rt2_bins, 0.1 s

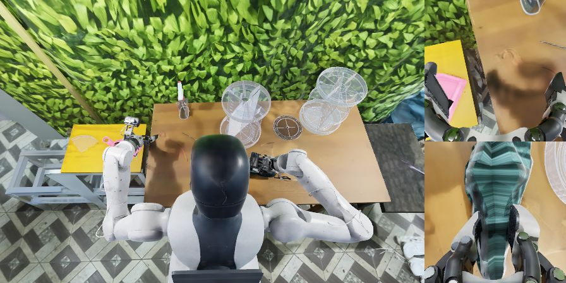R 299 -209 78, 27 57 -78, 96 -25 14, 34. L 461 340 151, 78 -24 -58, -26 -96 4, 121. Camera -137 7 1208, 46 0 -89, -2 -100 -1

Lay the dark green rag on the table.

0 128 128 126 128 128 128 255 128 128 128 128 128 128 0
